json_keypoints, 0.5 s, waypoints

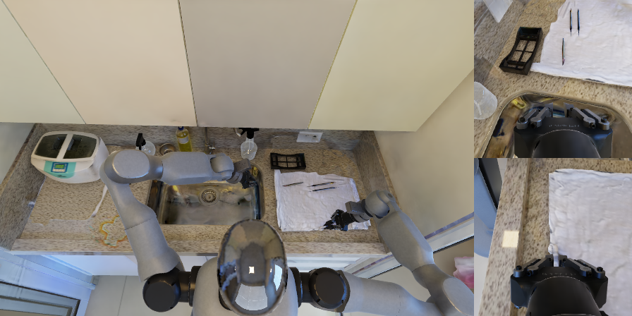R 296 -377 15, 0 44 -90, 100 2 1, 9. L 473 -61 96, 25 -51 -82, -96 -24 -14, 20. Camera -113 41 1183, 55 -1 -83, 1 -100 2
{"right": {"points": [296.0, -429.9, 122.8, 281.5, -376.9, 15.1, 310.3, -376.5, 15.3]}, "left": {"points": [443.5, 0.1, 194.7, 454.1, -66.3, 93.3, 492.5, -56.5, 98.7]}}

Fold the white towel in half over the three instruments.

{"right": {"points": [295.8, -430.0, 122.8, 285.7, -377.1, 15.1, 305.7, -376.8, 15.2]}, "left": {"points": [429.9, 68.1, 208.8, 440.4, 1.9, 107.2, 479.3, 12.0, 112.8]}}
